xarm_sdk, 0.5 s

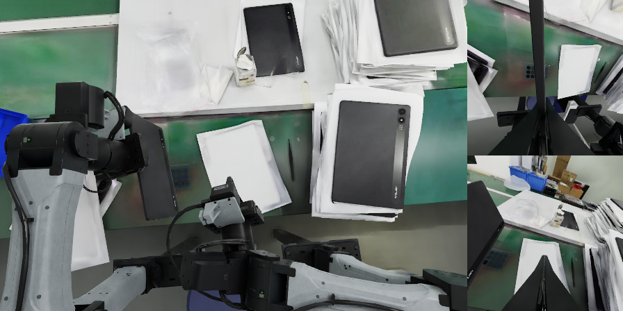R 199 3 213, 92 4 -38, 15 -95 26, 0. L 266 188 199, 9 -21 -97, 17 -96 22, 5. Camera 145 1 766, 20 -2 -98, -8 -100 0
right.set_servo_cartesian([199.3, 2.7, 212.8, 145.7, -62.5, 40.0])
right.set_gripper_position(0)
left.set_servo_cartesian([266.0, 187.6, 199.0, 167.3, -2.7, 10.5])
left.set_gripper_position(45)

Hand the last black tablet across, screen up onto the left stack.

right.set_servo_cartesian([229.8, -32.5, 221.9, 173.1, -53.3, 20.5])
left.set_servo_cartesian([252.1, 238.4, 210.0, 186.5, -6.5, 6.6])
left.set_gripper_position(0)
